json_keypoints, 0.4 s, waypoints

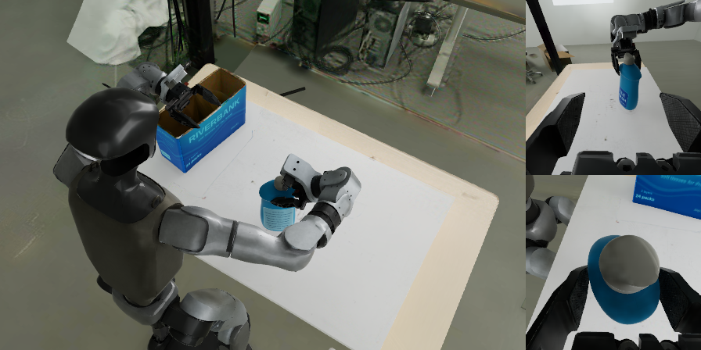R 249 -181 167, -11 78 -61, 99 14 0, 59. L 291 41 261, -4 -99 -14, -100 5 -4, 74. Camera -276 -453 1083, 49 29 -82, 52 -85 0
{"right": {"points": [262.4, -274.6, 240.4, 210.1, -186.4, 166.7, 287.8, -175.2, 166.9]}, "left": {"points": [296.4, 159.7, 277.2, 244.3, 43.1, 258.9, 338.4, 38.7, 262.5]}}

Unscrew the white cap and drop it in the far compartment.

{"right": {"points": [294.5, -193.6, 273.8, 245.4, -116.8, 193.4, 281.8, -102.4, 194.4]}, "left": {"points": [326.3, 114.3, 268.1, 253.0, 12.2, 249.5, 332.6, -12.1, 257.3]}}
